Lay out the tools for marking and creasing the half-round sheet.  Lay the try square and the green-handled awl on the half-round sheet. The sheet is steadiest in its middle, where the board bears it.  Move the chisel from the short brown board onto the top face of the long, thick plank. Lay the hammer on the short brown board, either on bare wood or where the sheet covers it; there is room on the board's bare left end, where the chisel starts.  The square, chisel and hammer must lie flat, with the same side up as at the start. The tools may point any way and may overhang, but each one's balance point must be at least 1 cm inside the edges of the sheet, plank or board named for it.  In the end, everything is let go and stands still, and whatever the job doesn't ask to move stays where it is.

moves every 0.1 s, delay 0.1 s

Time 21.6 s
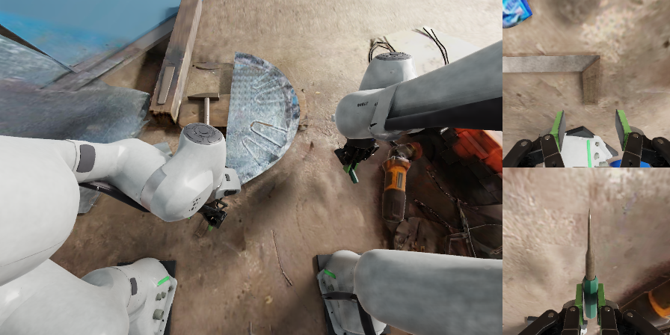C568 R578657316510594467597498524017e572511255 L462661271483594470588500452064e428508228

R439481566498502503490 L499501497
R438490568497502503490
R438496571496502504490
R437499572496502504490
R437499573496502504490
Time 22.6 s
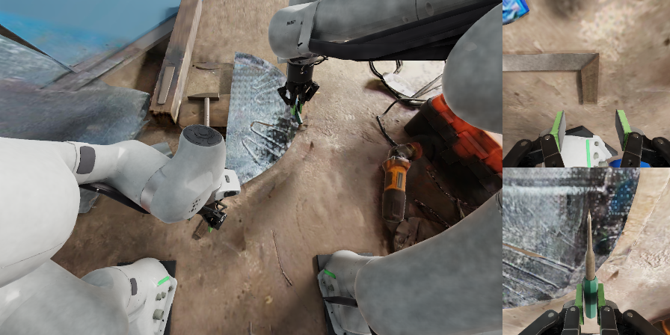C568 R536650366509595469597498522017e565528287 L462661270483594469588500452064e428508228

R470513543
R484508527
R495500514
R501492507
R502487504
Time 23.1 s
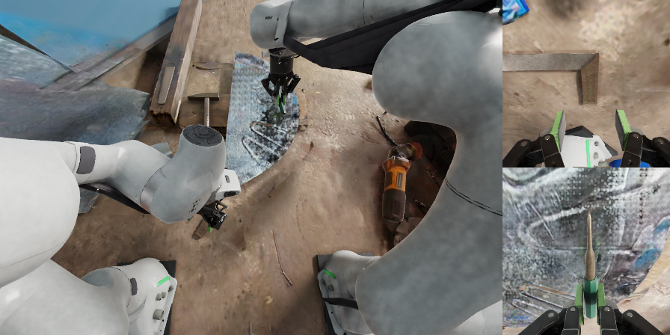C568 R526657378508594467598499522017e560542299 L462661270483594469588500452064e428508228

R501487502
R500489501
R500493500
R499497498
R499499497
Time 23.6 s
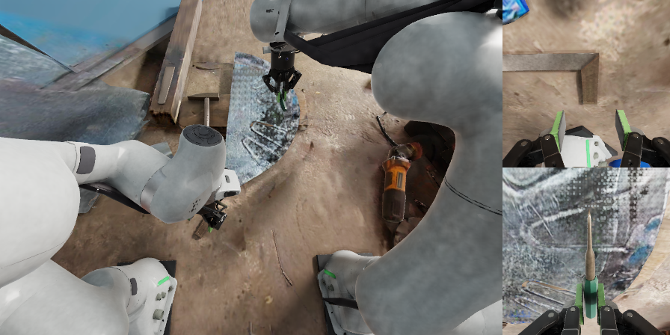C568 R526654379509594466598499522017e560542300 L462661270483594469588500452064e428508228

R499499497
R500500498
R501500498
R502500498
R502500498
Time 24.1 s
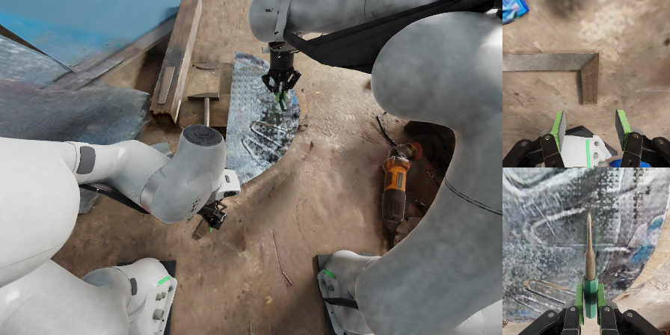C568 R525654379508594466598499522017e560542300 L462661270483594469588500452064e428508228

R501500498
R501500498
hold
hold
hold
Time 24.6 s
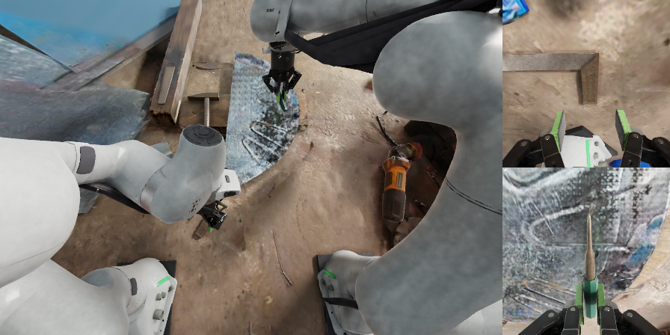C568 R526654379508594466597500522017e561542300 L462661270483594469588500452064e428508228

hold
hold
hold
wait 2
R499511502 L501513502500501500500
R499522503 L502526503500502500500
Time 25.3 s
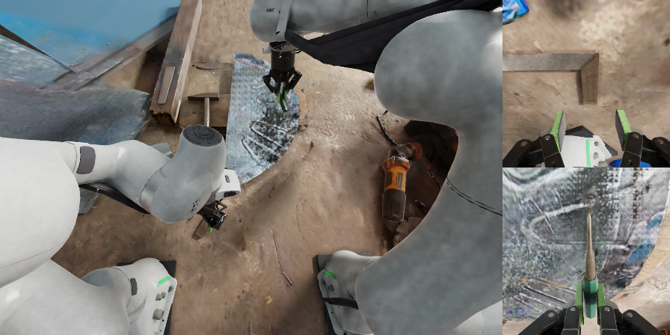C568 R526654378508594466597500523017e561542299 L462661270483594470588500452064e428508229

R499529503 L502533502
R499535503 L501538500498502501500
R500530505 L500531499498503501500
R500523506 L500522500498502502500
R500514506 L500512501498502502500
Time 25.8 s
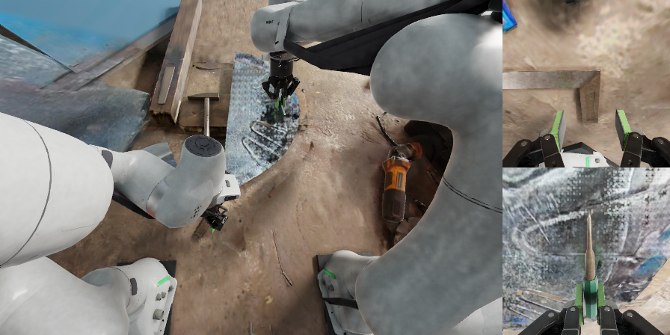C568 R526661377507594466597500522017e561544300 L462670270485595471588499452064e433509237

R500509507 L501505504
R500506507 L502502506
R500506507 L502502506
R500505507501500499525 L502502505
R499505506501500499525 L501502504
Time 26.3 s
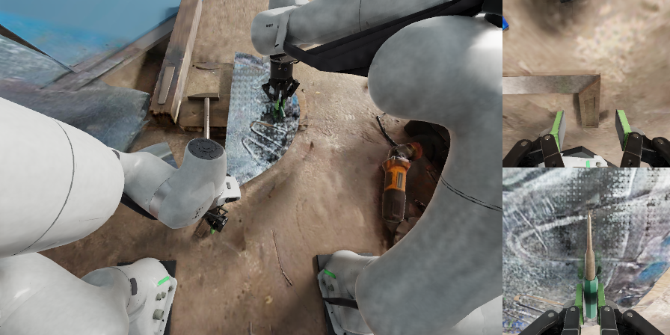C568 R526663378507594466597500522017e561545301 L462672270484594471587500451064e434510241

R498502505500500499525 L500503502499501501460
R498499503500500500515 L499503500498500501460
R504481499 L499502499499500500460
R510463495 L499501499499500500460
R527443485504500500500 L500499499500500500469
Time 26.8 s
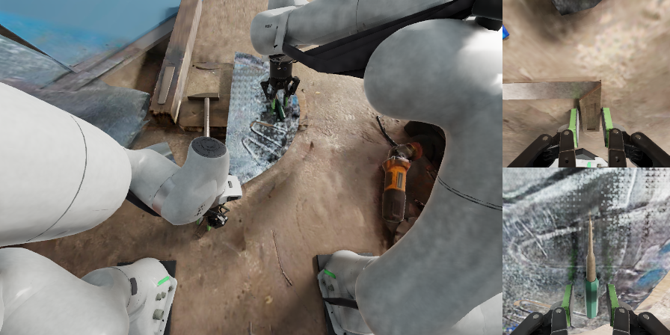C568 R526663380508594467597500522041e561544301 L462673271483594470587500451028e435511243

R542426475508500502500 L500499499500500500476
R558421463511500503511 L500499499500500500476
R568422451514500504511 L500499499500500500476
R573430442515501505525 L500484500
R572437437515501506515 L500469500
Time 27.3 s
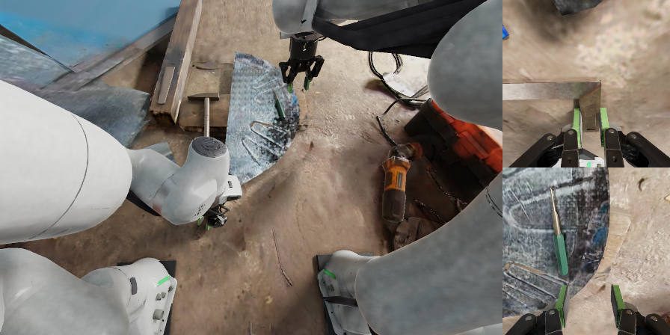C568 R542640379507598479597498524053e566528286 L462673271483594470587500451024e435510242

R572443436515501506528 L501442503
R570445438516501506516 L503418507
R566448440512502505519 L505402513503504497490
R563449443508502504507 L507395517504508496490
R540465456505502503505 L513405530503513495490
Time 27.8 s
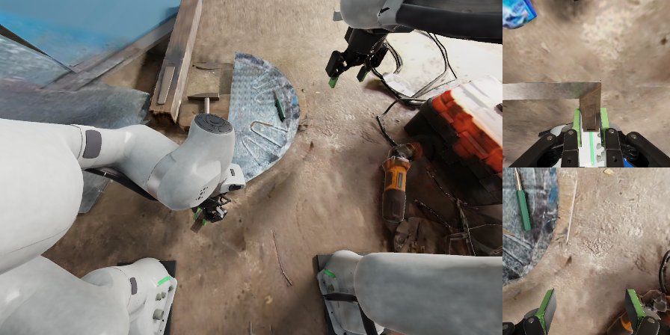C568 R570618364503600497597498524085e571511255 L462653273478592468586502449024e428508228

R518481468502502503500 L517418543502517495490
R500495478501501504500 L523451562501520496490
R492503483499501504500 L528480576499521497490
R492504486499501504500 L532505585496521498490
R492502488500501504500 L536521589494521499490
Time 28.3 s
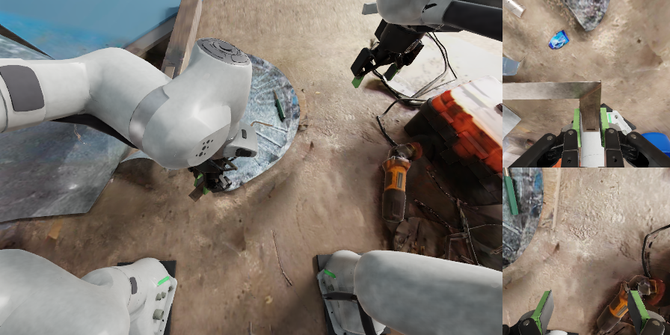C568 R579611358503600500597497523087e571509243 L468628291475595480573504432024e424509219

R494500490 L540529593494521499490
R497498492 L542530595495521499490
R499496494 L542528595496521499490
R500497497 L541524595497522498490
R501498499 L540522595498522498490
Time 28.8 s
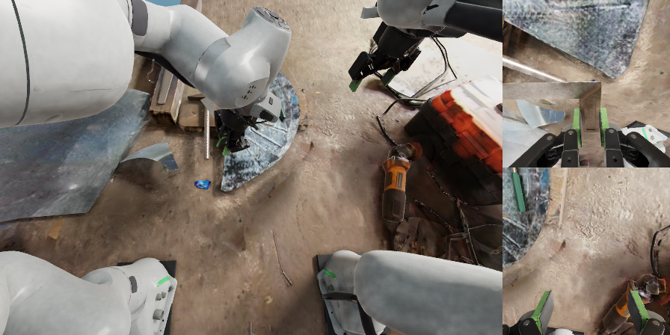C568 R577611355500600500597500523087e571508241 L480636322469594483553502415024e437513251

R502500501 L538520594498522498490
R502502503 L537521592498519499490
R501502503 L536522591498517500490
R500502503 L533531579498511501490
R499502503 L530540568498507501490
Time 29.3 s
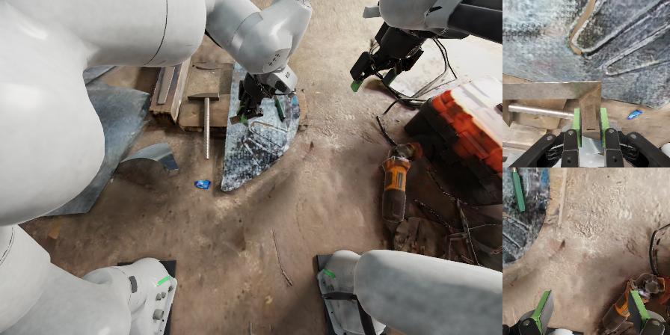C568 R577611354500600500597500523087e570508239 L491644355468594490533501406024e447528275

R499502503 L522533544498505501490
R500502502 L516522525499504501490
R500502502 L510507512499504502490
R500502502 L507496505500504502490
R500502502 L504491502500504502490
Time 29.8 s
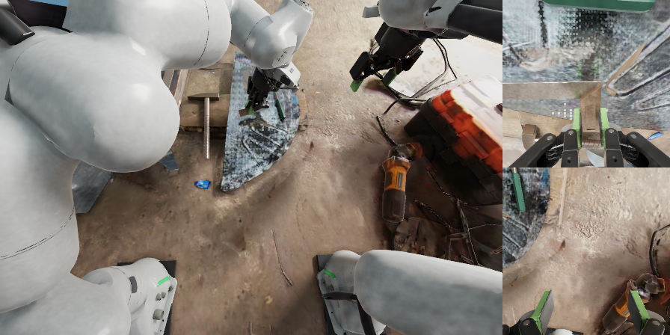C568 R577611354500600501597500523087e570508239 L497655369469594489531499405024e453543288

R500501502 L504493501500504502490
R500501502 L502496500500503502490
R500500502 L501499499
R500499502
R500498502
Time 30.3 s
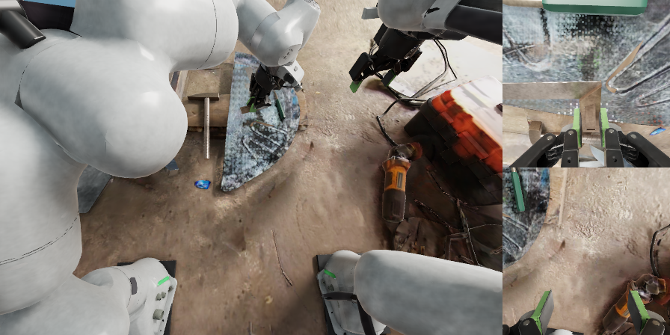C568 R577612354500600500597500523087e570508240 L498653369466594491528500404024e455543287

R500498502 L498501499
R500498501
hold
L501501498
L501501498
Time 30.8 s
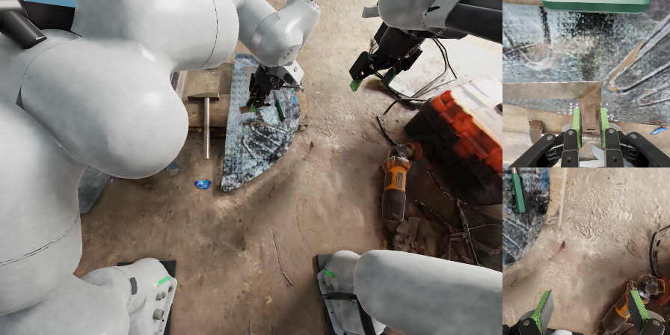C568 R577611355500600500597500523087e570508240 L498653370466594491528501404024e455543287

L501501498
L501501498
L501501498
L501501498
L501501498
L501501498
L501501498
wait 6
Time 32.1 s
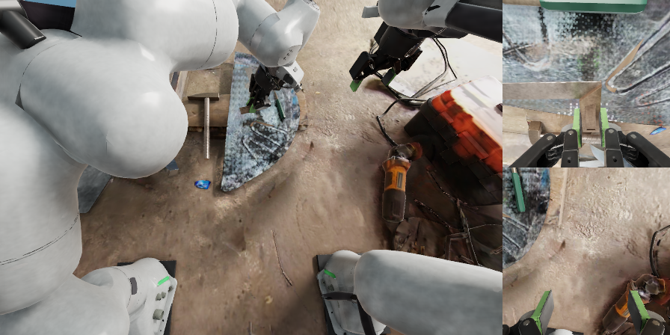C568 R577611355500600500597500523087e571508240 L498653369466594490527500404024e455543287

L501511499
L501521499
L502529499
L503534502
L502527504
L502519505
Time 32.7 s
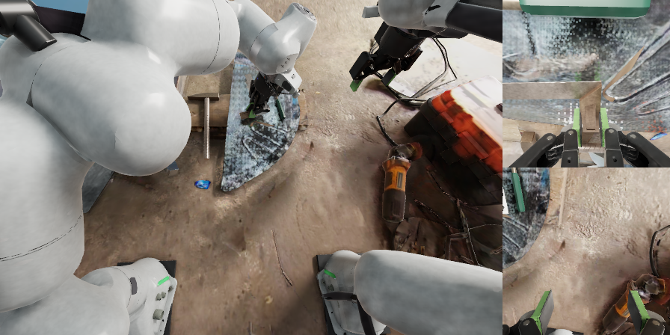C568 R577611355500600500597500523087e571508240 L498659367466593489527498404024e455545288

L501509506
L501503507
L501502507
L501502506
L501501506503500500527
L500501506502500500527
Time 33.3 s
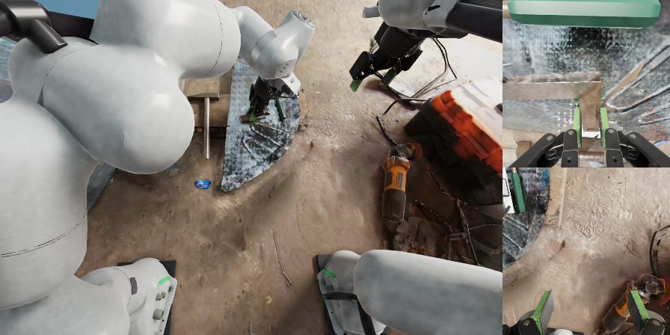C568 R577611355500600500597500523087e571508240 L498662368467594489528498404024e455547289

L499499505502500500527
L498498504501500501518
L497478501502500499506
L496458498502500497500
L489435488505497486520
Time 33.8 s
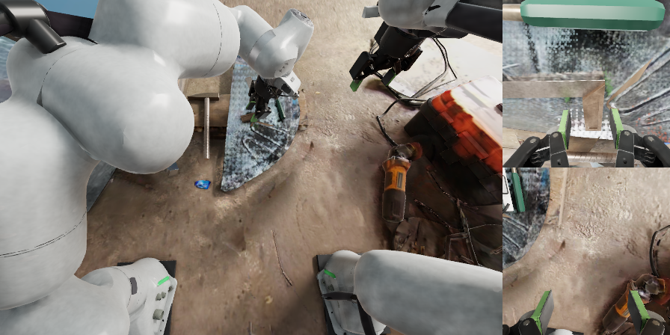C568 R577611355500600500597500523087e571508240 L498661369468594490528500404051e454545288

L487441484504497485520
L477431470507496476518
L467429458506497477522
L461426448506498479517
L466445453503500488515
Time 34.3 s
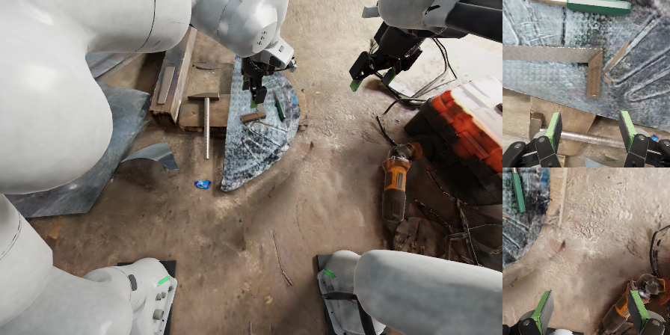C568 R577611355500600500597500523087e571508240 L495638368492600497535500406078e443528276

L478468463502501494500
L493489475501502497500
L503503485500503498500
L506508491499503498500
L505506494499502498500
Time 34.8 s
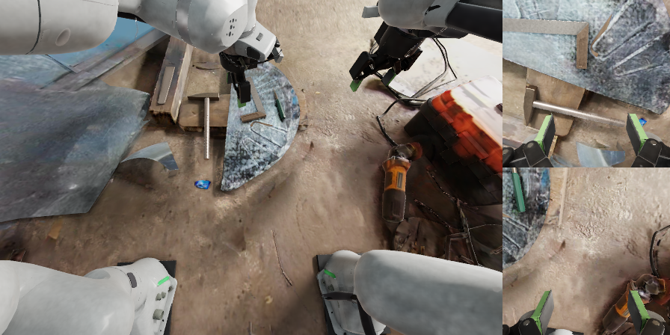C568 R577611355500600500597500523087e571508240 L487626359498600501536502407088e435516260

L504502497
L502500499
hold
hold
hold
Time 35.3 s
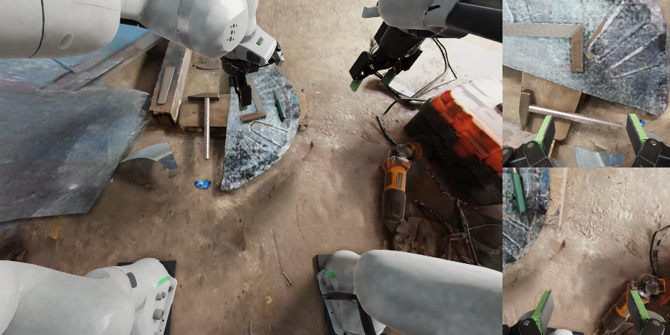C568 R577611355500600500597500523087e571508240 L488627357500600500534500406088e435516260

hold
hold
hold
hold
hold
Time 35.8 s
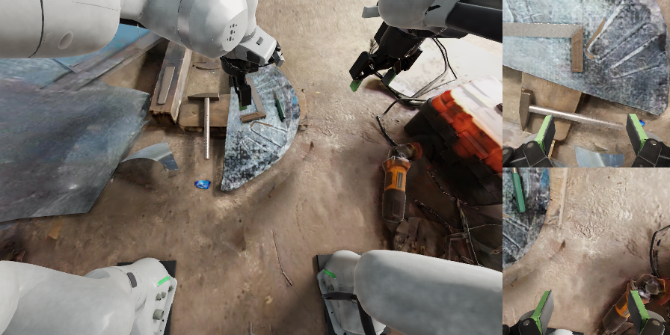C568 R577611355500600500597500523087e571508240 L488627357500600500534500406088e435516260

hold
hold
hold
hold
hold
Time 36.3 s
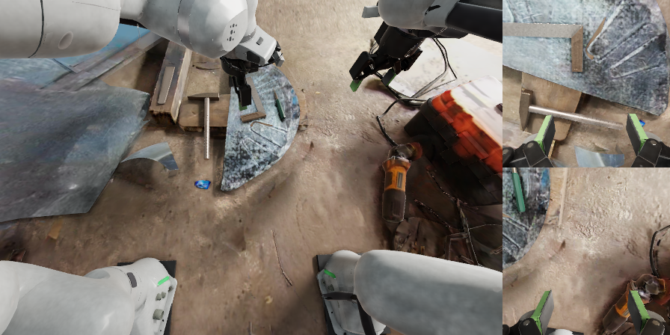C568 R577611355500600500597500523087e571508240 L488627357500600500534500406088e435516260

hold
hold
hold
hold
hold
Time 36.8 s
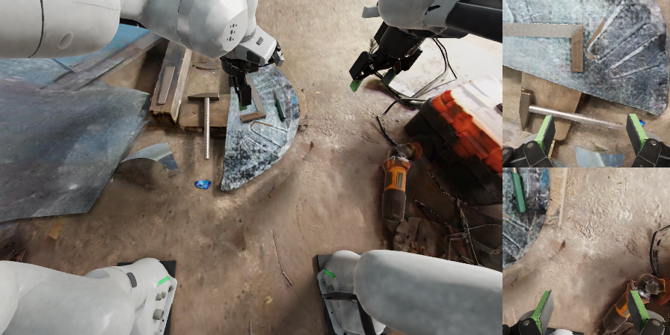C568 R577611355500600500597500523087e571508240 L488627357500600500534500406088e435516260

done
